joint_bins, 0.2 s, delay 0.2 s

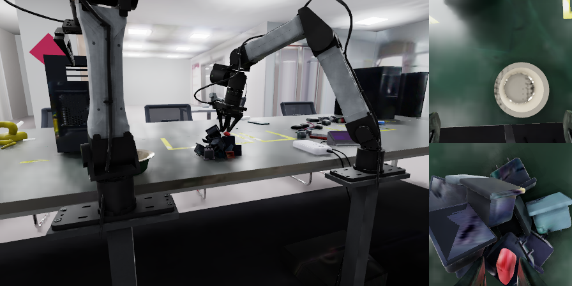R joints 35 117 97 -57 -5 17, 355 -44 100, 13 20 -97, 33 -93 -15, 28. L joints 13 78 98 -83 7 11, 280 355 311, 46 -1 -89, 0 -100 1, 98. Camera -446 277 237, 92 -32 -22, -33 -94 0

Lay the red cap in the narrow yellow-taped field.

128 129 129 128 128 128 69 128 128 128 128 128 128 255
